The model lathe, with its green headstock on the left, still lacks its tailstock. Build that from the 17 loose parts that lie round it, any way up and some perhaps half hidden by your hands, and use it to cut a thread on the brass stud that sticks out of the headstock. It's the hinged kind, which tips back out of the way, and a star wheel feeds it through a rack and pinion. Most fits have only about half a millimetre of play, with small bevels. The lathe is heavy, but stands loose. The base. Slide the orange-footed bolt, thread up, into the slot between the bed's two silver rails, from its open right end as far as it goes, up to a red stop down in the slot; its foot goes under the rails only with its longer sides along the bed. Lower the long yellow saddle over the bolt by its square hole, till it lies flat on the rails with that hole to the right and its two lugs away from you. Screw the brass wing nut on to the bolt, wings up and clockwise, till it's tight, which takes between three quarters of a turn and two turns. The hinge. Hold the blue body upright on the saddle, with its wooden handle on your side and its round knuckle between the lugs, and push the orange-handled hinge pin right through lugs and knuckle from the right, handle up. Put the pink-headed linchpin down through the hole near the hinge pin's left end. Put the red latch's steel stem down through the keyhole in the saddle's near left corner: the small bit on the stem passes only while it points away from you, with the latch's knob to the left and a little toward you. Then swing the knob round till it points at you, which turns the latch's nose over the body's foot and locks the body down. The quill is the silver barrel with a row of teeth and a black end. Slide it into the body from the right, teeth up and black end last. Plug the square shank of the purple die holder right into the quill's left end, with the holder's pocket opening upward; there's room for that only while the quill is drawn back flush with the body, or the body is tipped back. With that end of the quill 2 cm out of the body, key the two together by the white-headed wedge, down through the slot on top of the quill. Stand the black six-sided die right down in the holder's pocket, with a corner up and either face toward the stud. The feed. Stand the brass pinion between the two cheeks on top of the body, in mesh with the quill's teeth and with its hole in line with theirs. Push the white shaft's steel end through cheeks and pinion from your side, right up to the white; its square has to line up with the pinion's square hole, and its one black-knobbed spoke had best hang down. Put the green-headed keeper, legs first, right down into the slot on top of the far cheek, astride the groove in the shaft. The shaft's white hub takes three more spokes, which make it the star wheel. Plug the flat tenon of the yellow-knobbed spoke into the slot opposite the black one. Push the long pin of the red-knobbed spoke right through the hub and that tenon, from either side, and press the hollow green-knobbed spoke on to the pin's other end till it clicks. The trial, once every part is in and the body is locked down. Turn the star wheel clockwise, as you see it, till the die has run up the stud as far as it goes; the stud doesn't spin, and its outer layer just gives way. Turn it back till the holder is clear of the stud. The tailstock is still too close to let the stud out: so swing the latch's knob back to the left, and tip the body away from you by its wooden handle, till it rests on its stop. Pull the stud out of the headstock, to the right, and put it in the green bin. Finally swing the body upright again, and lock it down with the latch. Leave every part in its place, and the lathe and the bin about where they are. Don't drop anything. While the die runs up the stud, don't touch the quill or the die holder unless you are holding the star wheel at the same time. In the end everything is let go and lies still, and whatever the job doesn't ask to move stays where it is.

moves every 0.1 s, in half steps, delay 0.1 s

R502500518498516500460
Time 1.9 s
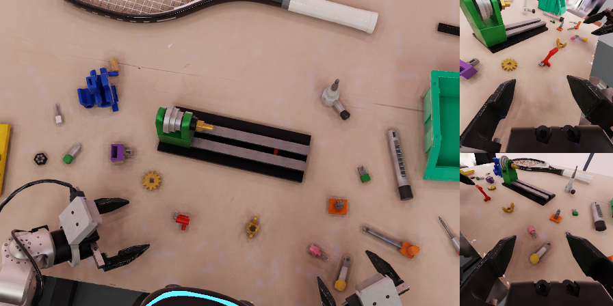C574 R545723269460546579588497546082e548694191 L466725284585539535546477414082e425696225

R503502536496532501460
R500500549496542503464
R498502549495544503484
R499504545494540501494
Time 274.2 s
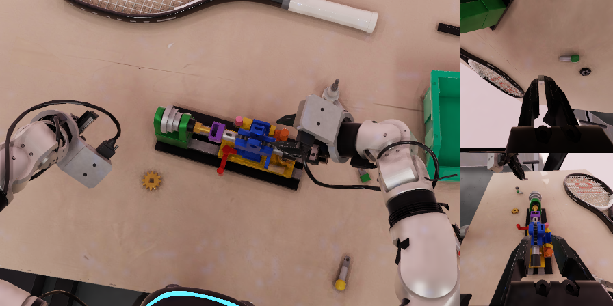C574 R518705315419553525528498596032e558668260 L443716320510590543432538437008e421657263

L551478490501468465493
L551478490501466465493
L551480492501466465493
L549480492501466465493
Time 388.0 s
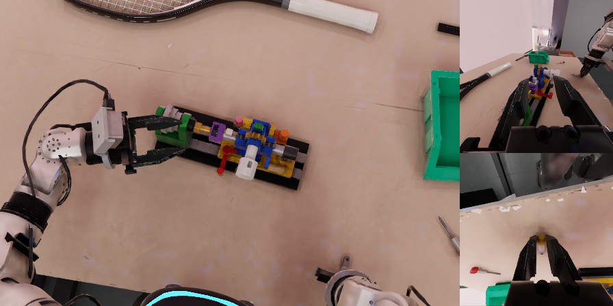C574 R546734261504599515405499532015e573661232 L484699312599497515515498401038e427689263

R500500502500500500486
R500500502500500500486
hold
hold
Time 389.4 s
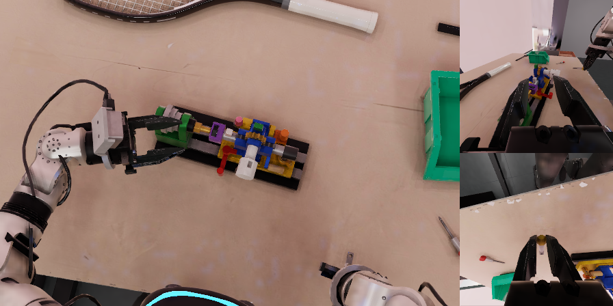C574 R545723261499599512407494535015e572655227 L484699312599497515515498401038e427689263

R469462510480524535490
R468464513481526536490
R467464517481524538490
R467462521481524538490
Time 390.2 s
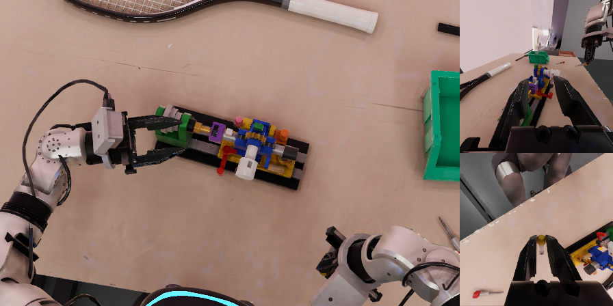C574 R535712265461592494427474564015e572655232 L484699312599497515515498401038e427689263

R469462531483526538490
R472464532483526538490
R472464532481526536490
R472466534481526536490
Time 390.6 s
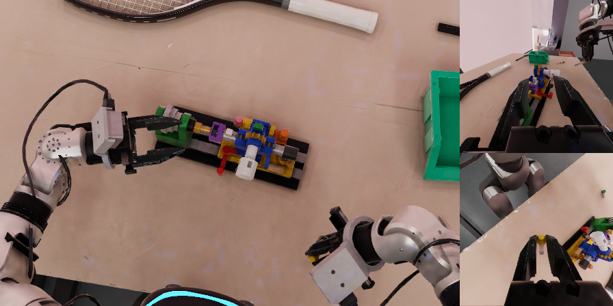C574 R530707270442581491444468576015e572656235 L484699312599497515515498401038e427689263

R473466536481528538490
R475466538481528538490
R475466538483528536490
R475466540483528536490e498524513
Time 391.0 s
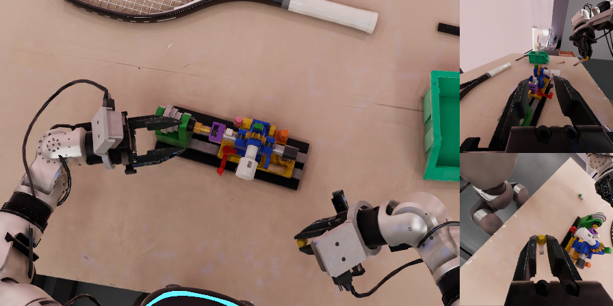C574 R526703275426566492462469587015e571659239 L484699312599497515515498401038e427689263

R478468541483528536490e498526513
R477462547485526538490
R476458552487526537490
R477462549485528538490
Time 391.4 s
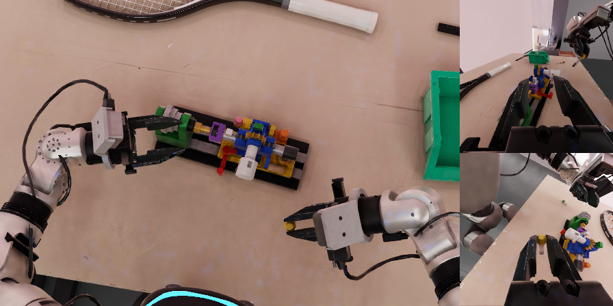C574 R521700280413550496481475595015e571663241 L484699312599497515515498401038e427689263

R480464551485528538490
R480464551485528538490
R480466553485528538490
R482466555483528536490
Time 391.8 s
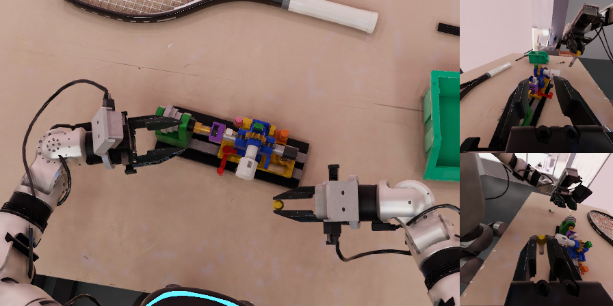C574 R517697287405531505500485599015e569667244 L484699312599497515515498401038e427689263

R483466556483528536490
R485468556485528536490
R492474540491520526490
R495478538494516522490
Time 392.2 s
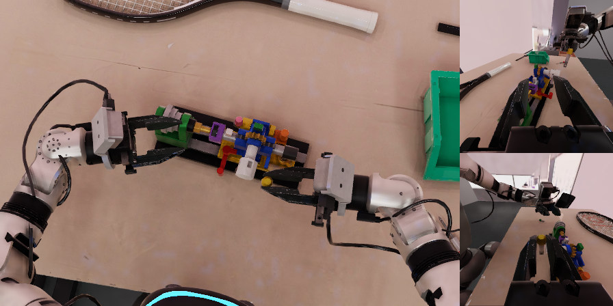C574 R513694296402513518518499598015e568671247 L484699312599497515515498401038e427689263

R497480537496514519490
R495480538496514519490
R499480535497514517490
R499480527498510513490
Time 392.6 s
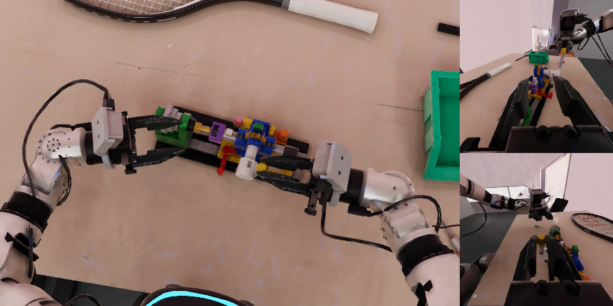C574 R512693300403505524524506597015e566673249 L484699312599497515515498401038e427689263

R500488518502508508490
R500496512503504505490
R500500510505504503490
R500500510505502503490
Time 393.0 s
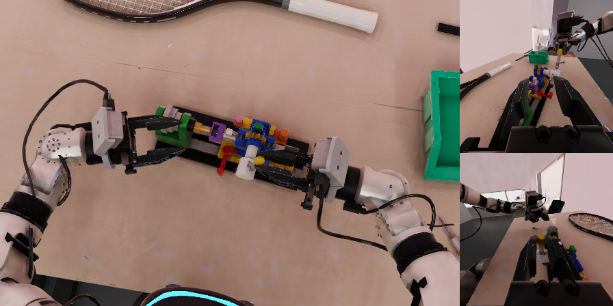C574 R511694302403503526526508596015e565674250 L484699312599497515515498401038e427689263

R502494508
R501492504
R503492504
R503492504
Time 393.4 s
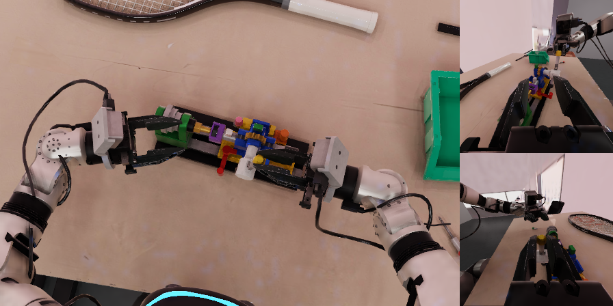C574 R511695303404502526526507596015e565676251 L484699312599497515515498401038e427689263

R503492505
R503492504
R503492504
R503494504
R503494504
R500496502
hold
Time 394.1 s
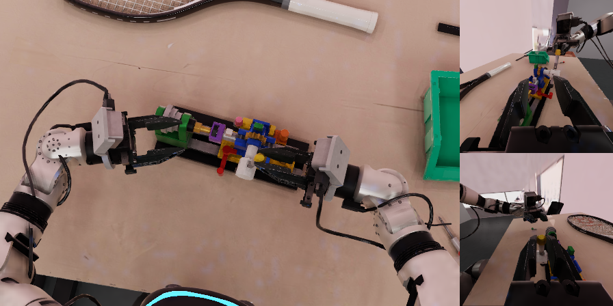C574 R511694303404502527527506596015e565676251 L484699312599497515515498401038e427689263

hold
R500500502502502502490
R498502502
hold
R496502501
hold
R498502498
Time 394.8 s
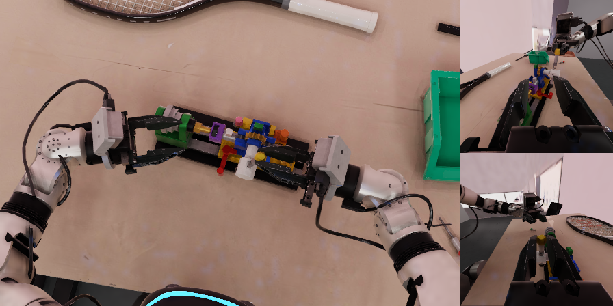C574 R511694303404501528528506596015e565676251 L484699312599497515515498401038e427689263

hold
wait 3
R498502500
R498504500
R500504500
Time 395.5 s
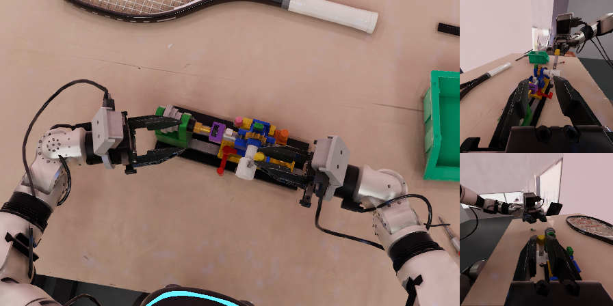C574 R511694303404501528528506596015e564676251 L484699312599497515515498401038e427689263

R500506500
R500506500
R498506500
R500504500
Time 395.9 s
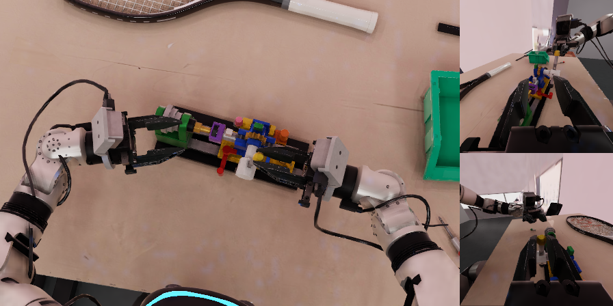C574 R511695304404500528528506596015e564677251 L484699312599497515515498401038e427689263

R500506498
R498508498
R498510500
R498512500
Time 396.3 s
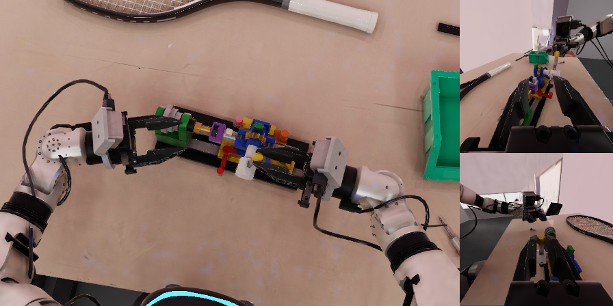C574 R511696304404500528528506596015e564677251 L484699312599497515515498401038e427689263

R498514500
R498514500
R498514498
R498516498
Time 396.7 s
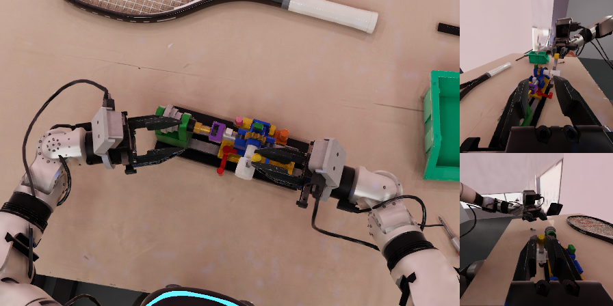C574 R510697304404499527527505596015e563678251 L484699312599497515515498401038e427689263

R496518501
R496522501
R496524501
R498522498
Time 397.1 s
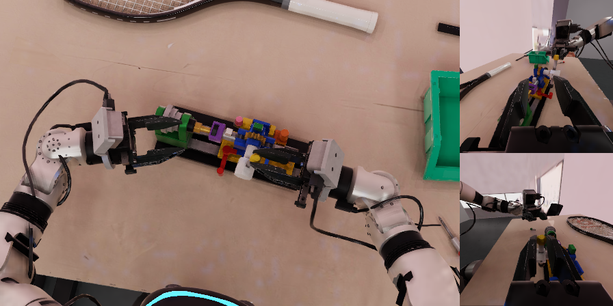C574 R510698304404499527527504596015e562679252 L484699312599497515515498401038e427689263

R498522498
R498520498
R500500500500500500490
hold
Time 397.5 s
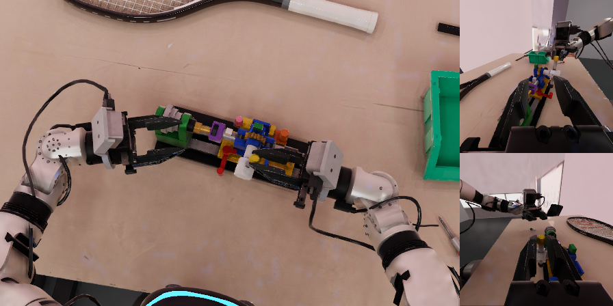C574 R510698304404498527527503596014e562680252 L484699312599497515515498401038e427689263

hold
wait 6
R502502500500504498490
R502502498501508496490
R502500498501506496490
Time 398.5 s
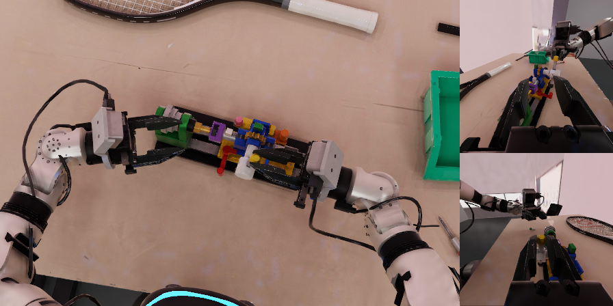C574 R510699304404499529529503596014e562680252 L484699312599497515515498401038e427689263

hold
R498502498
R498504498
R498506498
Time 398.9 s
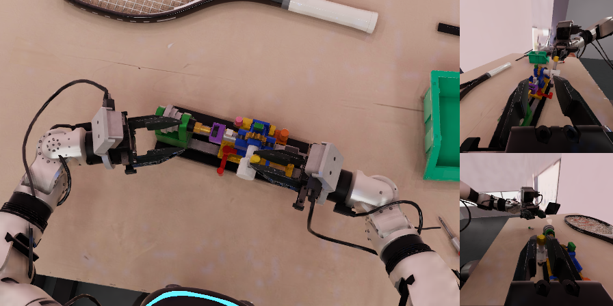C574 R510699304405500531531503595014e563679251 L484699312599497515515498401038e427689263

R498506498
R496508499
R496508499
R497510496498498498490
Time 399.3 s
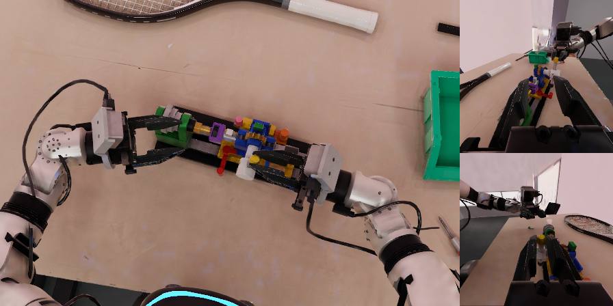C574 R510699304405500531531502595014e563680251 L484699312599497515515498401038e427689263

R497512496
R499512496
R499512496
R497512496
R497512496
R497512496
R499510496
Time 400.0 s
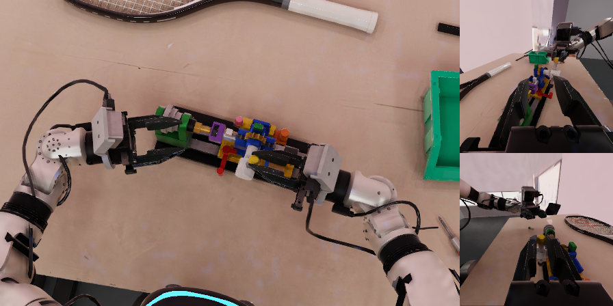C574 R509699304405500530530502595014e563680251 L484699312599497515515498401038e427689263

R499510496
R499510496
R499510496
R500510498
R500512498
R499510496
R499510496
R500506498
R500502500500502500490
R502502502500502500515
R502504502500500500515
R502504500500500498512
R498494498
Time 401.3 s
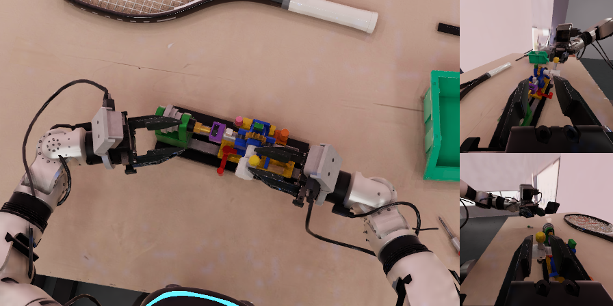C574 R510701304405501532532503595027e563680251 L484699312599497515515498401038e427689263

R495494497
R497492496
R498494498
R509492496
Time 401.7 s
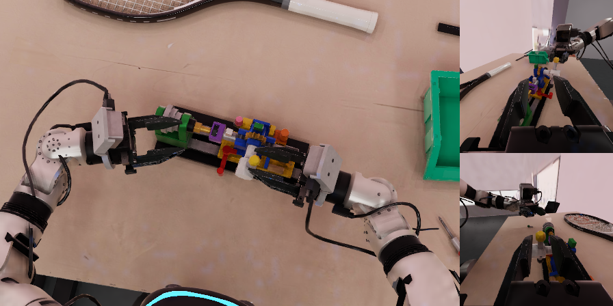C574 R510701304405501531531503595028e563680251 L484699312599497515515498401038e427689263

R523492493
R540492488
R554492485
R568500482493508495510
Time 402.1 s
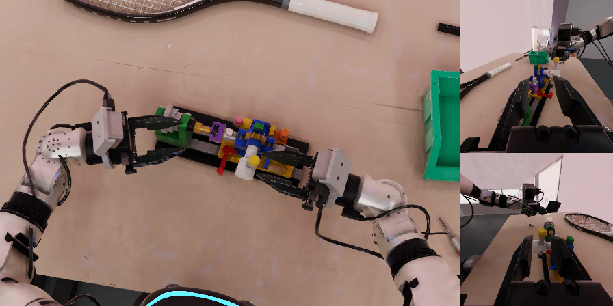C574 R514700302405502530530501595028e565679249 L484699312599497515515498401038e427689263

R577510478487516486510
R562512482485514485506
R554520477481514486500
R560524474480516482500
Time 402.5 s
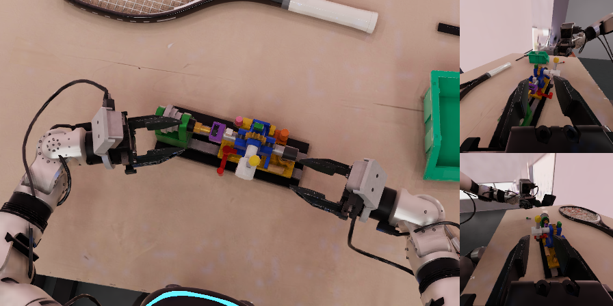C574 R526701298407512536537504593037e569674243 L484699312599497515515498401038e427689263

R558522476482516483500
R558524474482514481500
R564528473480516480500
R560526476482516481500
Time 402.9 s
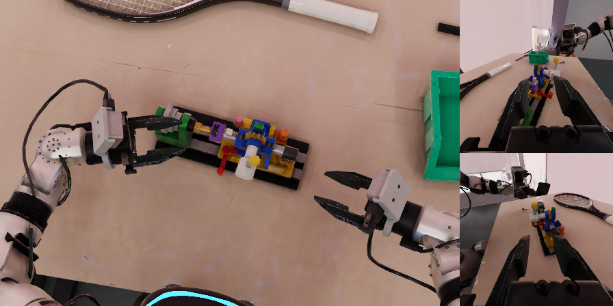C574 R536704295413525543546508589037e572669237 L484699312599497515515498401038e427689263

R560528474480516482500
R566528472480516480500
R564526473482516479500
R564528473482516479500
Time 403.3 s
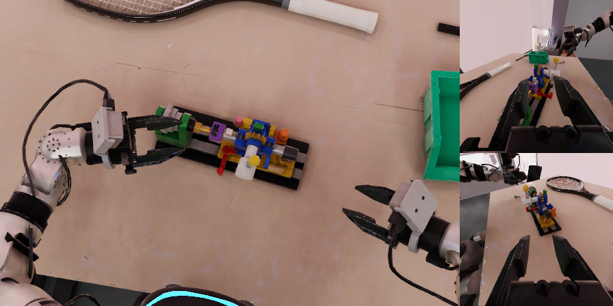C574 R548707290422541547556511582037e573664232 L484699312599497515515498401038e427689263

R574530471479520478500
R568526474482518479500
R570528472480518480500
R575530469479518478500
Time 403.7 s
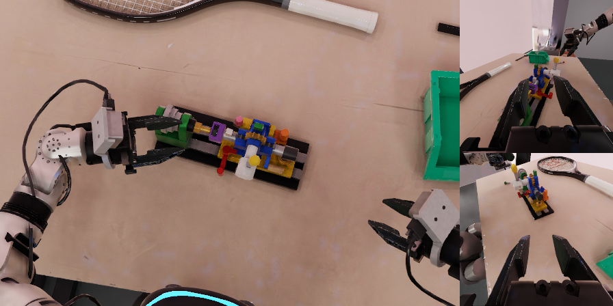C574 R557710287431553549563511577037e573661229 L484699312599497515515498401038e427689263

R570526472482518479500
R574526471481520477500
R579526468479520476500
R574524471481518477500
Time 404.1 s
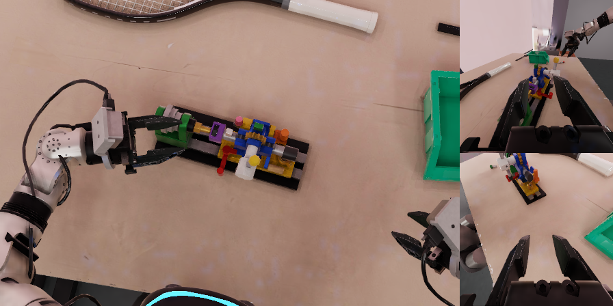C574 R569714282443566549572510569037e573660228 L484699312599497515515498401038e427689263

R576522471481520477500
R579524468481520475500
R574520471484518479500
R574520471484518479500
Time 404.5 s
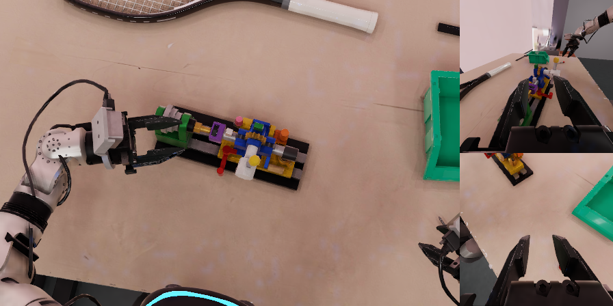C574 R580717278457577547579507561037e573660227 L484699312599497515515498401038e427689263

R570520472484518479500
R565522471482518479500e502514498
R550518476487514484500e501512496
R544510483491512487500
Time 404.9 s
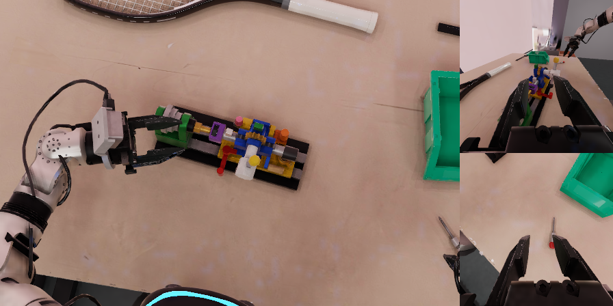C574 R588721274467584542583505555037e573660228 L484699312599497515515498401038e427689263

R539502492494510489500
R536508485492510489500
R532508485492508491500
R530506486494508491500
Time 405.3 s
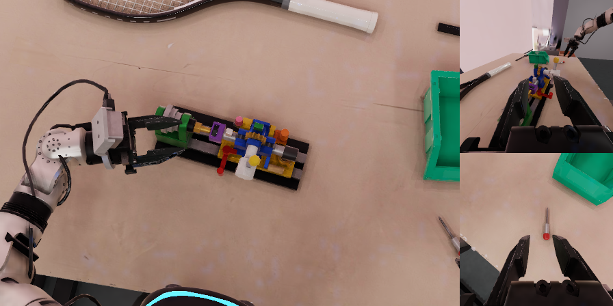C574 R593722273474587541586502552037e573662228 L484699312599497515515498401038e427689263

R529506484494508491500
R527506484492508491500
R527508484492508491500
R524506485493506493500
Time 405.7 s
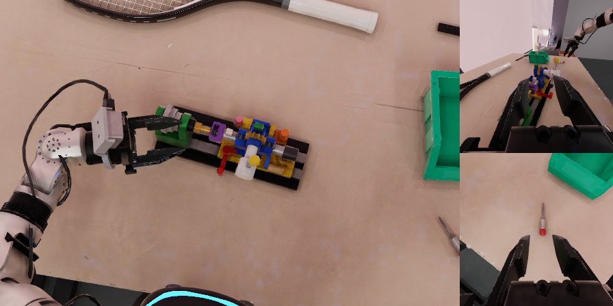C574 R596722272478589539587500550037e573662228 L484699312599497515515498401038e427689263

R516506487495504497500
R514504487495504497500
R510504490
R510504490
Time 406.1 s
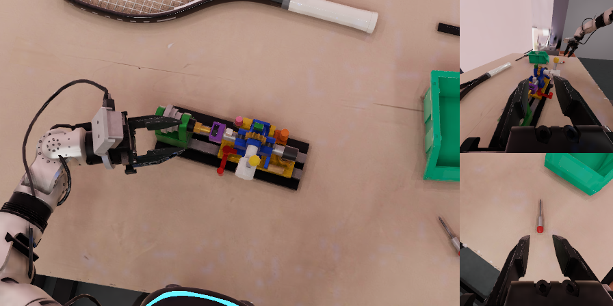C574 R597722272479590539587499549037e573663229 L484699312599497515515498401038e427689263

R510504490
R509502492
R505502493
R501502496
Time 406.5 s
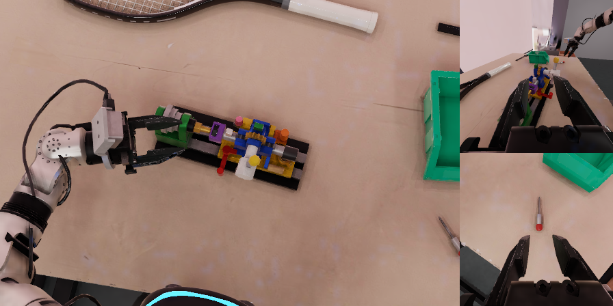C574 R598723271480590538588499548037e573663229 L484699312599497515515498401038e427689263

hold
hold
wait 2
R498516502502500502500
R496532509
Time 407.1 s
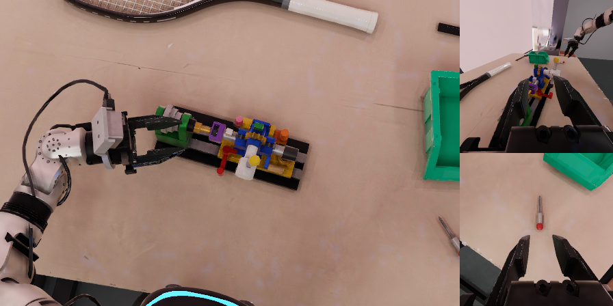C574 R597724271480591537588500548037e573664229 L484699312599497515515498401038e427689263

R496526511
R496522513504502501500
R498522511503504504500
R495526513
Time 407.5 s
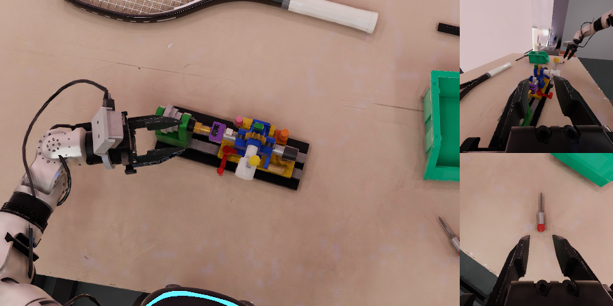C574 R597728271480591537588500548037e573666230 L484699312599497515515498401038e427689263

R496516511
R498512509
R498514509
R496514509
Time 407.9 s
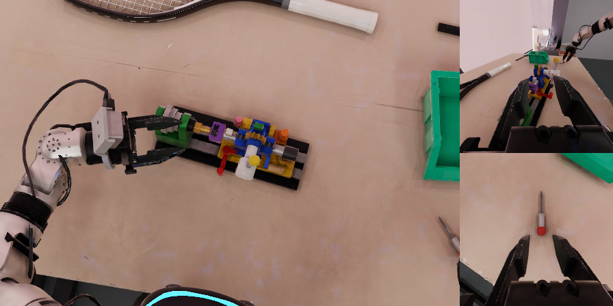C574 R596731273479590538588501548037e573669232 L484699312599497515515498401038e427689263

R497514507502502502500
R498514509
R496514509
R499506506
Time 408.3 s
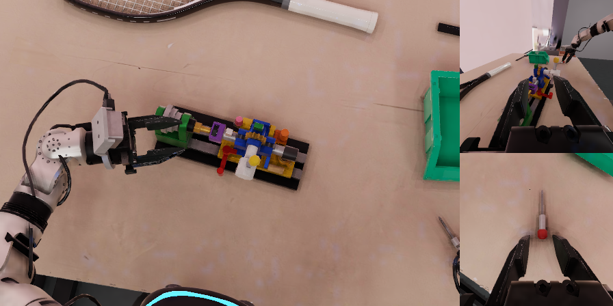C574 R596734273479590538588501547037e572671233 L484699312599497515515498401038e427689263

R497504505
R497504505503500504464
R496504503503500504464
R495504503501500504477
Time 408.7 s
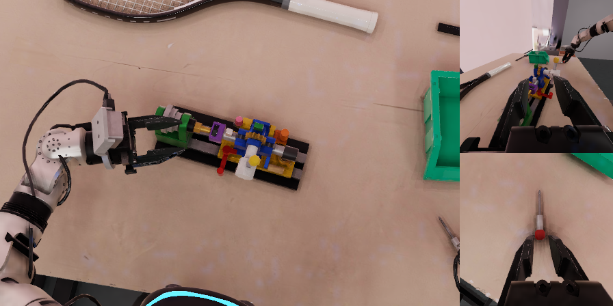C574 R597734274480590539588500547019e572672234 L484699312599497515515498401038e427689263

R493504504500500502487
R492504502500500502487
R492504502500500502487
R494502501
